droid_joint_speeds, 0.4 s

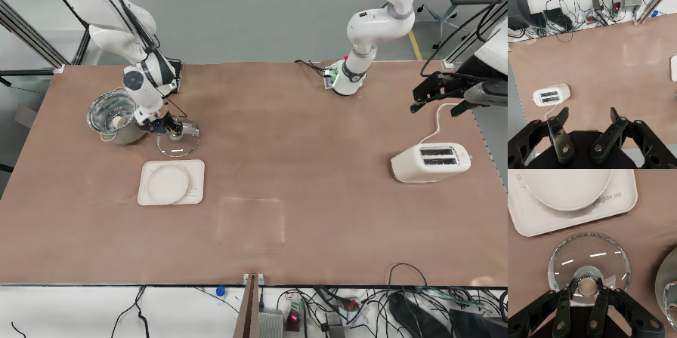R joints 25 -4 -3 -166 0 164 34, 316 -391 57, 0 0 -100, -16 -99 0, 46. L joints 5 -3 -15 -86 1 86 -1, 533 448 515, 3 1 -100, -13 -99 -1, 84. Camera 827 29 935, -34 -2 -94, 0 100 -2

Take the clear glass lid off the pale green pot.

[0.00, 0.00, 0.00, 0.00, -0.01, 0.00, 0.00, 0.22, 0.00, 0.00, 0.00, 0.00, 0.00, 0.00, 0.00, 0.00]
